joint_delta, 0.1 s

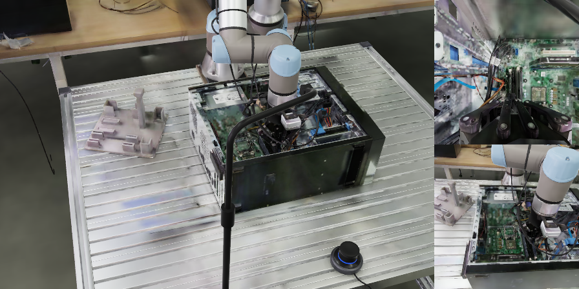R joints 76 -81 126 -136 -89 -194, 466 27 55, 0 2 -100, 2 -100 -2, 4. Camera 1456 -438 1030, -72 21 -67, 27 96 1

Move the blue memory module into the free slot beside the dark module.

R500494497509500500496
